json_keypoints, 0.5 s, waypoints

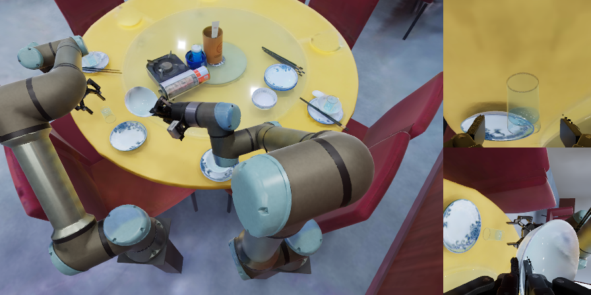R 367 226 285, 35 84 -41, 16 38 91, 7. L 542 552 82, -27 -66 -70, 92 -38 0, 80. Camera -181 -21 979, 52 2 -86, 5 -100 1
{"right": {"points": [324.3, 125.6, 334.5, 364.5, 221.2, 272.8, 368.8, 231.3, 296.9]}, "left": {"points": [574.8, 631.1, 166.5, 588.3, 533.4, 81.8, 496.1, 571.5, 82.0]}}

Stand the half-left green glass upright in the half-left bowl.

{"right": {"points": [324.2, 125.7, 334.4, 365.0, 222.5, 275.6, 368.2, 230.2, 293.9]}, "left": {"points": [567.7, 606.7, 143.2, 581.7, 508.9, 58.6, 489.0, 547.1, 58.6]}}
